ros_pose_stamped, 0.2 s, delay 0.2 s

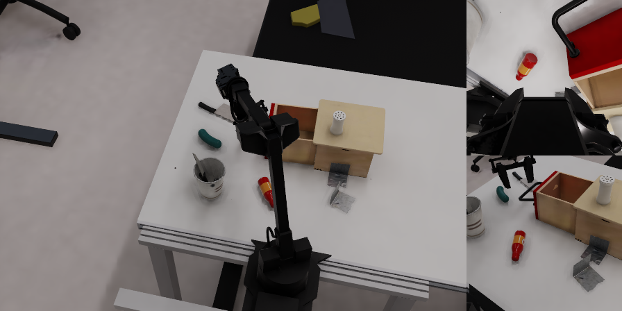R 299 110 134, -30 -45 -84, 87 -50 -4, 48. Camera -529 -17 1118, 60 13 -79, 21 -98 -1
pose: {position: {x: 0.2988, y: 0.1100, z: 0.1340}, orientation: {x: 0.827, y: 0.487, z: -0.252, w: 0.125}}
gripper: {position: 0.0477}

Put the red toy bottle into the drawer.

pose: {position: {x: 0.2589, y: 0.0851, z: 0.1128}, orientation: {x: 0.876, y: 0.365, z: -0.296, w: 0.109}}
gripper: {position: 0.0484}
